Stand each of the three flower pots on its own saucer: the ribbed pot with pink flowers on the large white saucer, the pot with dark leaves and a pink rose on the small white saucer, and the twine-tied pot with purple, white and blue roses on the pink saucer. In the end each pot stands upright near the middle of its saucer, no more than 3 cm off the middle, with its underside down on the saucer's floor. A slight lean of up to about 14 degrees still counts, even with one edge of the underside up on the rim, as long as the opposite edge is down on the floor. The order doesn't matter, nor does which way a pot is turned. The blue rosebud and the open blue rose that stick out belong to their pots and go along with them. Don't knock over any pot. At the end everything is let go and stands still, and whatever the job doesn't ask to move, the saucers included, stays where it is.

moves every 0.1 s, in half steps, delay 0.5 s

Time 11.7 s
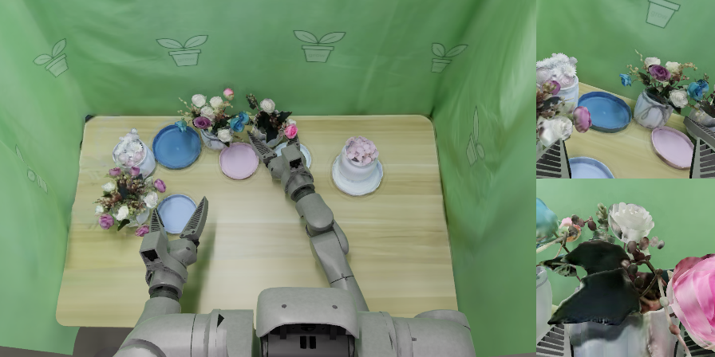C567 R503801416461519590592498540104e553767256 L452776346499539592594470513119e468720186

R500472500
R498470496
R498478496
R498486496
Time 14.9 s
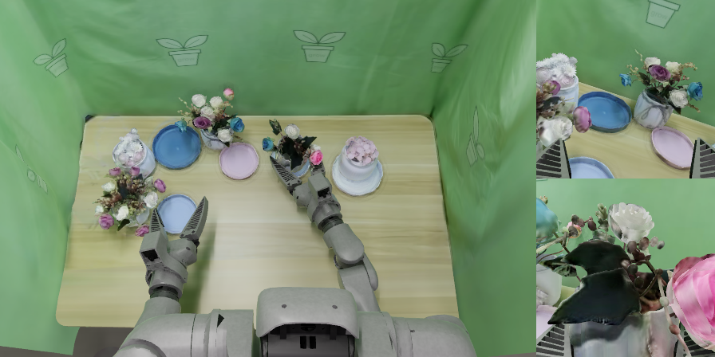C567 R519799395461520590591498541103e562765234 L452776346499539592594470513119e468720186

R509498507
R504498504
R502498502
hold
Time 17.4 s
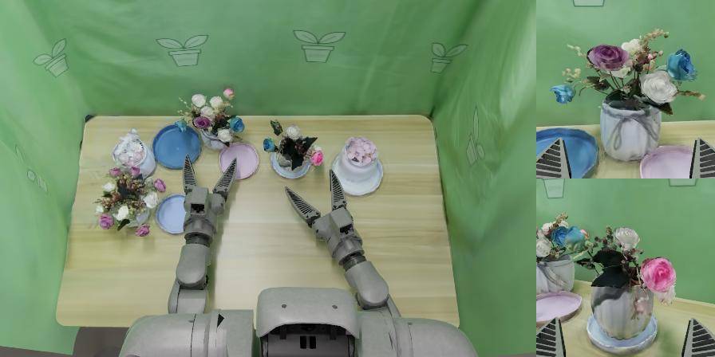C567 R531794372461519590592498540119e570754212 L466795387505520598600500495119e450759220

L500504518
L502508536
L505512558
L506514572
L505512582
L506512584
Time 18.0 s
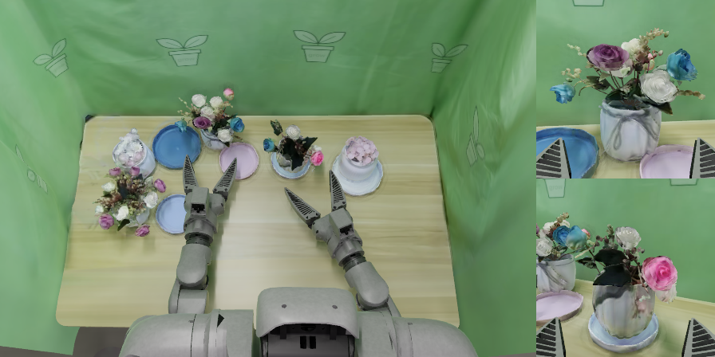C567 R531794371461519590592498540119e570754211 L467795387505521598600500495119e450759221

L504508572
L505506558
L502504538
L501502524
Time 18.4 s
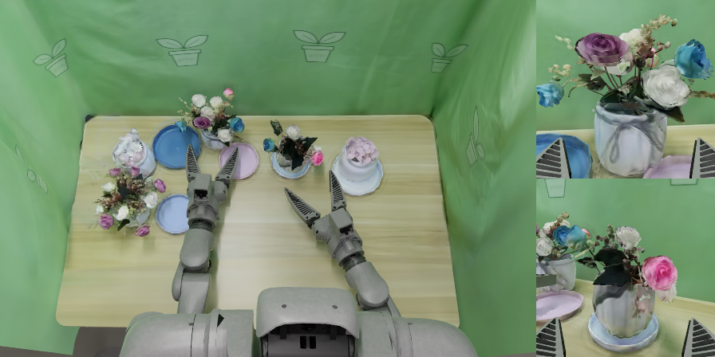C567 R531794371461519590592498540119e570754211 L467798398505521598600500495119e450764231

L499502510500500500494
L500500502500500500494
L500502500500500500488
L500502500500500500488
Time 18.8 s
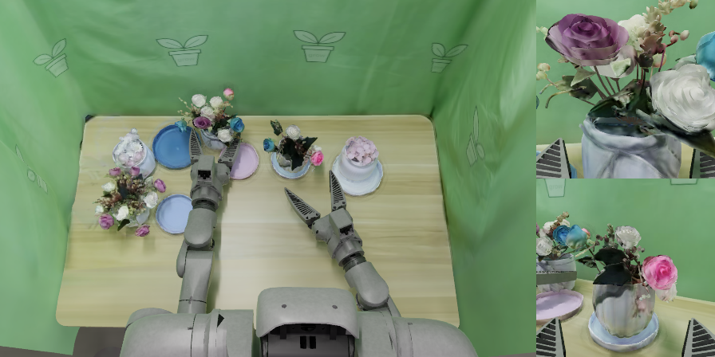C567 R531794371461519590592498540119e570754211 L468801411505521598600500495119e451768243

L500502500500500500488
L500500500500500500488
L500500500500500500494
L498500500500500500494
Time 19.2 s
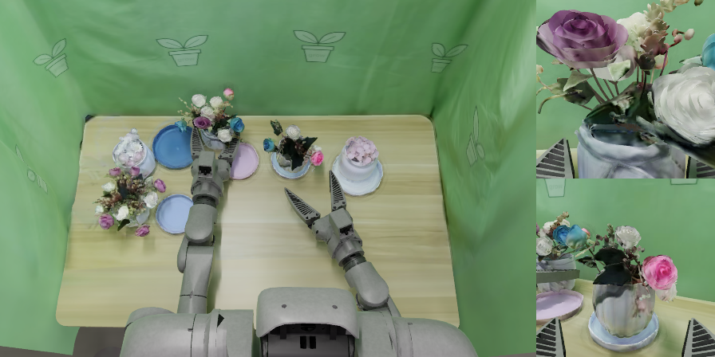C567 R531794371461519590592498540119e570754211 L468801413505520598600500495110e451768246

L500492500500500500494
L500482500500500500504
L500470500
L500464500
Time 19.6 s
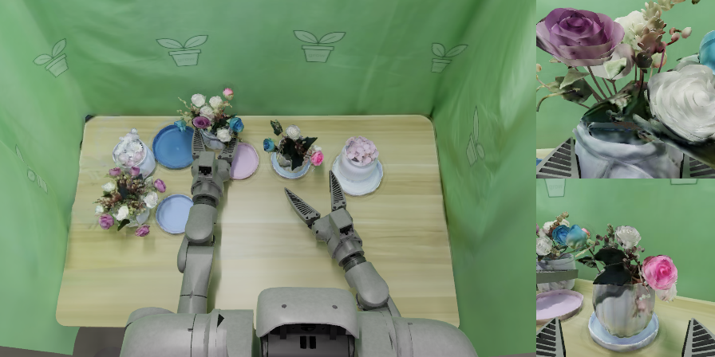C567 R531794371461519590592498540119e570754211 L468801413505521598600500495100e451768246

L502472500
L502480498
L502490498
L502494500
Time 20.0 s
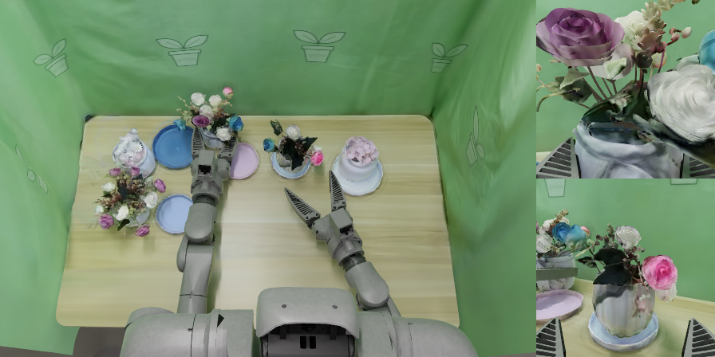C567 R531794371461519590592498540119e570754211 L468799413505521598600500495100e451768246

hold
L502496500
L502496500
L502496500
